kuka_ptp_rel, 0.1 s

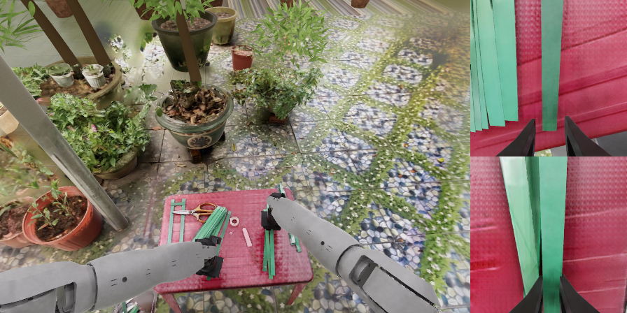R joints -33 -12 55 43 -87 -48 -41, 582 -102 20, 2 -1 -100, -6 -100 1, 14. L joints 39 38 -93 -79 106 36 -40, 408 151 29, 0 -1 -100, -25 -97 1, 25. Torso joints -298. Base. Camera 160 58 979, 66 0 -76, 0 -100 0

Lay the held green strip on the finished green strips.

R: PTP_REL {A1 -0.41, A2 -0.21, A3 1.41, A4 0.02, A5 -1.14, A6 0.29, A7 0.04}
R: GRIP(0.0)
L: PTP_REL {A1 -0.63, A2 0.00, A3 0.81, A4 0.02, A5 -0.36, A6 0.22, A7 0.00}
L: GRIP(25.9)
